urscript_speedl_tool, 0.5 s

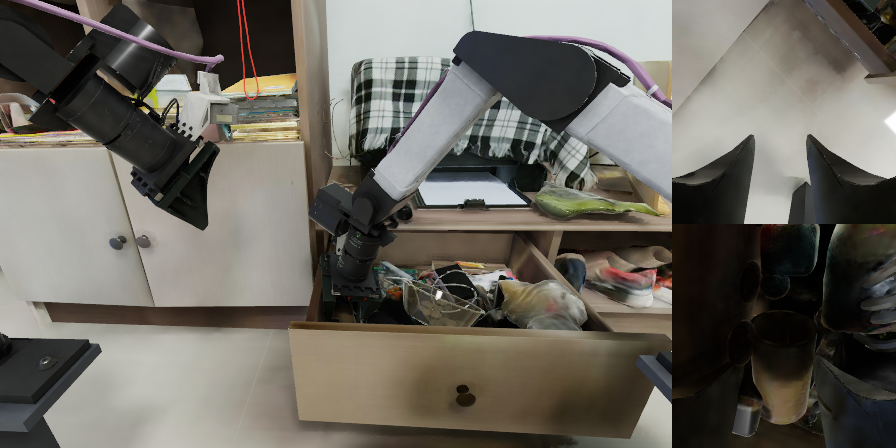R -3 415 510, -25 93 26, 96 22 14, 52. L -203 178 454, 42 75 51, 66 13 -74, 39. Camera 289, -2 41 91, 100 4 0

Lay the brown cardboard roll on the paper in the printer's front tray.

speedl(in_tool([0.002, 0.004, 0.001, -0.01, 0.00, -0.01]), a=5) # right
rq_move(145) # right
speedl(in_tool([0.000, 0.000, 0.000, 0.00, 0.00, 0.00]), a=5) # left
rq_move(137) # left
